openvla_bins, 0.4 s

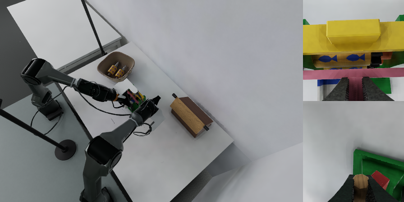R -10 30 915, 2 0 100, -70 72 1, 15. L -117 -16 913, 44 9 89, 65 66 -38, 14. Camera 902, -1 -50 -86

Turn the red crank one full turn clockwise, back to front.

134 132 153 128 128 128 0 128 128 128 128 128 128 23
